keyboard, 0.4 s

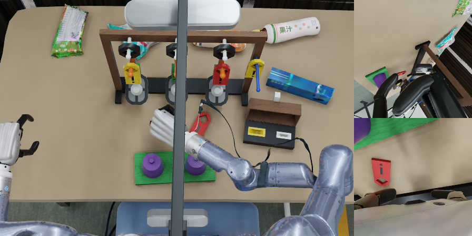R -18 1174 463, 10 89 44, -96 -2 27, 53, tips -13 86 138, -25 125 153, -27 73 96, -43 81 86, -57 79 69. L -384 1102 407, 64 59 49, -15 -54 83, 54, tips 24 80 132, 44 123 147, 37 72 86, 53 78 76, 67 77 62. Camera 1278, 0 93 38, 100 0 0

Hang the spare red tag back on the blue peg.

R> d30 f27 s3 k15 e4 j5 z6 L> z3
